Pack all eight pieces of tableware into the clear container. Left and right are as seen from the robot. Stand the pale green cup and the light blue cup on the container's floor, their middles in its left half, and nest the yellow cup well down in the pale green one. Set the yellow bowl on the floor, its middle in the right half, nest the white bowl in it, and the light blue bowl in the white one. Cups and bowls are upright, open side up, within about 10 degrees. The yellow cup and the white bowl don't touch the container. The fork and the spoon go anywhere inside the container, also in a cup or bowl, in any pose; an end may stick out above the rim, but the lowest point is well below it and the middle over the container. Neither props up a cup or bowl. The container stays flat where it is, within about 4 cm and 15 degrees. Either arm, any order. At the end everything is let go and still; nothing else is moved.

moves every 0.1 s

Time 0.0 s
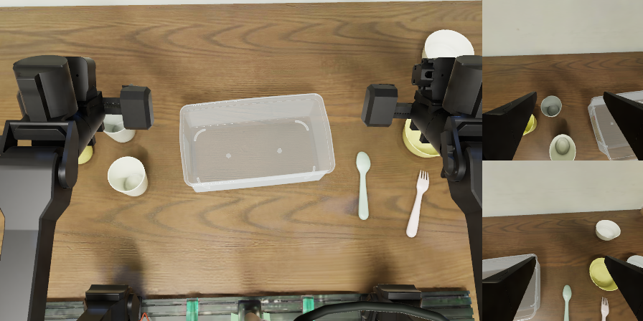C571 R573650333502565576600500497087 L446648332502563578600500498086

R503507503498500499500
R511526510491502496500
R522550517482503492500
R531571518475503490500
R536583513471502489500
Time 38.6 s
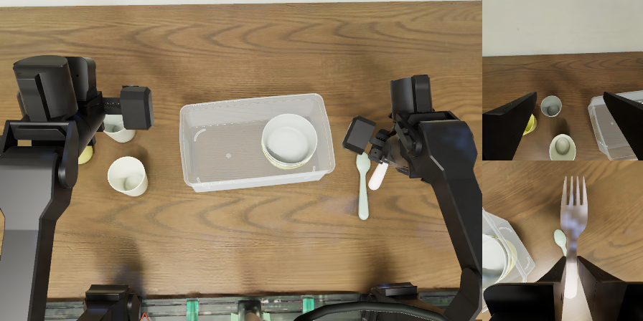C571 R572683316515595527590498457011 L446648332502563577600500498086

R451489539503501498490
R437491540504501498490
R429495535505502499490
R429499527505501499490
R439501517504501499490
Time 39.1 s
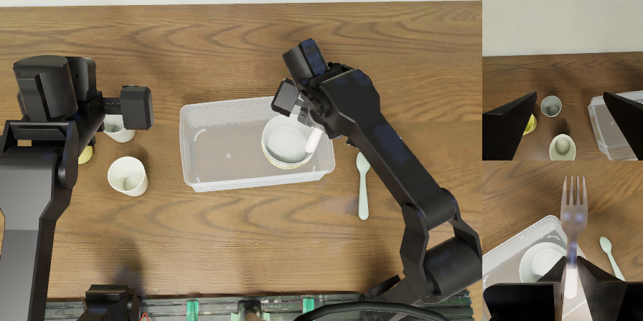C571 R540681333518593533589499455011 L446648332502563577600500498086

R460501509503501500490
R484500504
R497500501
hold
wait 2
R499506501
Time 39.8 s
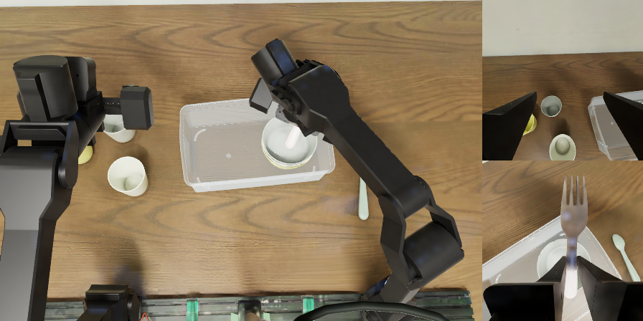C571 R533682335519592535589499454011 L446648332502563577600500498086

R498521504
R497539506
R497548505
R498545502
R500531500
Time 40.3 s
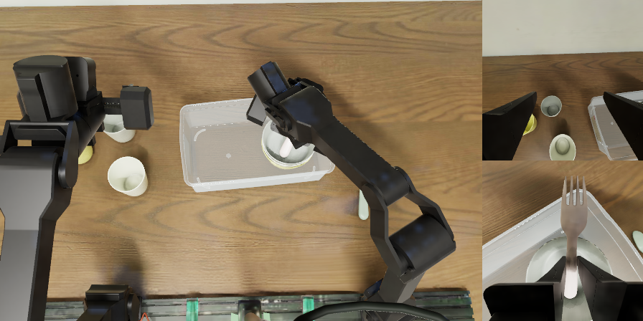C571 R533700336519592535589499454011 L446648332502563577600500498086

R500513499
R500502500
hold
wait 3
R500499500500500500520
R500500500500500500520
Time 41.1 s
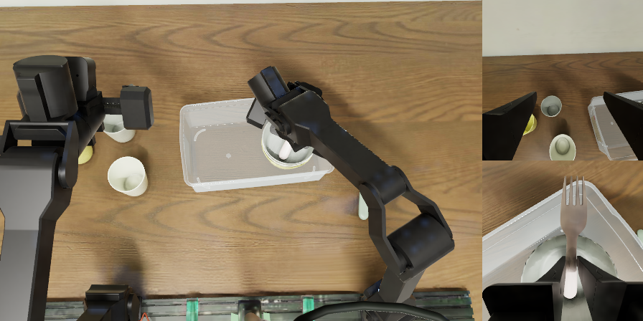C571 R533702336519592535589499454022 L446648332502563577600500498086

R500501500500500500518
hold
hold
hold
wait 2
R505477496
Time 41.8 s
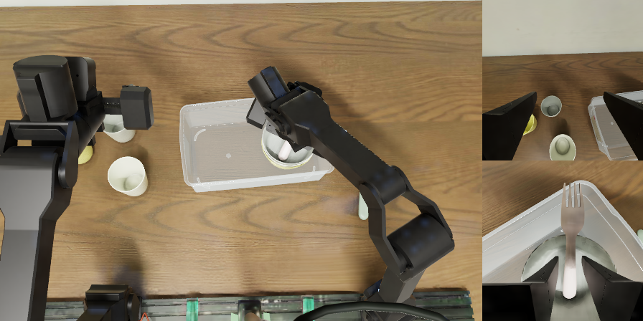C571 R533701336519592535589499454029 L446648332502563577600500498086

R510454492
R522448485504493499500
R532456478507485497500
R535461477509482497500
R536460476508482497500
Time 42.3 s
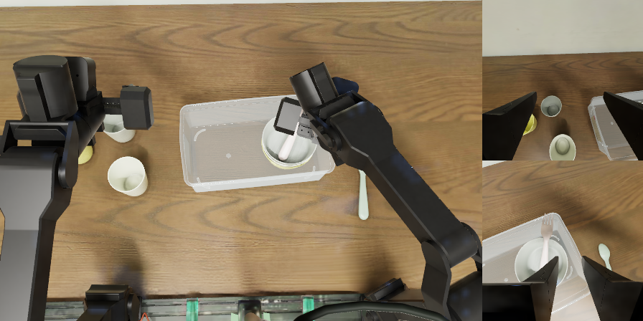C571 R546678328514588546596500471029 L446648332502563577600500498086

R521476486505489498500
R506492495502496499500
hold
hold
hold
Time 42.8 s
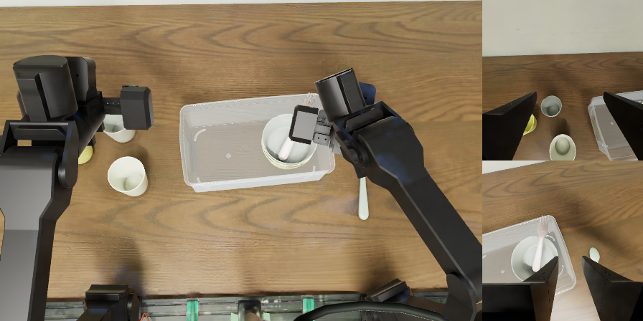C571 R549674325511586550598500478029 L446648332502563577600500498086

hold
R502503500
R507508499
R514517497500498500500
R519525495500497501500
R524532492501496500500
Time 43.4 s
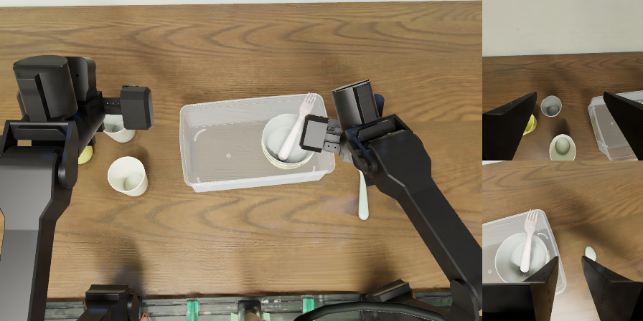C571 R556682323510586550598500480029 L446648332502563577600500498086

R526536488502496500500
R528540484502496500500
R527540481502496500500
R524539480502496499500
R520535480503496499500
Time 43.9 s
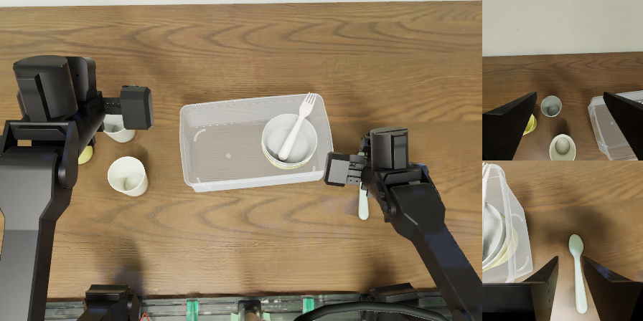C571 R569701314507584553599500487029 L446648332502563577600500498086

R517530481503496499500
R512522485502497499500
R506514491
R502505497
hold
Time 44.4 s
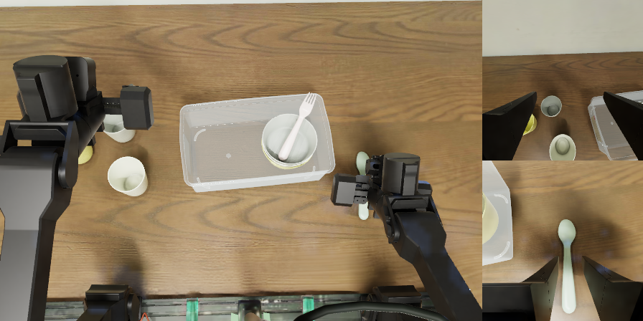C571 R573709309506583556600499490029 L446648332502563577600500498086

hold
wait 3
R499507501
R499521502
R500533500
R500528500
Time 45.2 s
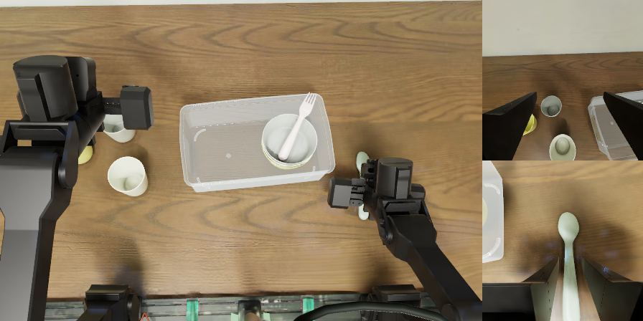C571 R572717309506583556600499491029 L446648332502563577600500498086

R500514499
R501504499
hold
hold
hold
R500501499500499500471
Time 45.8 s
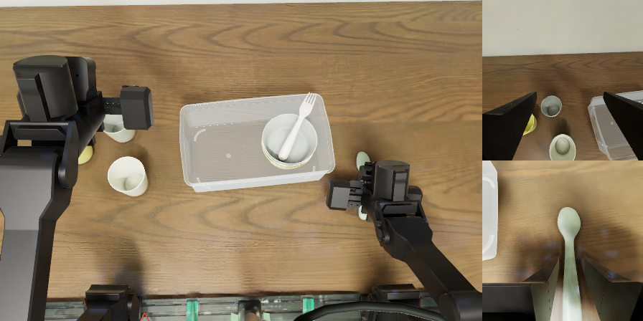C571 R573719309506583556600499490022 L446648332502563577600500498086

R500500500500499500471
R500500500500500500485
R500499501501500500490
R500500500500500500490
R500501500500500500490
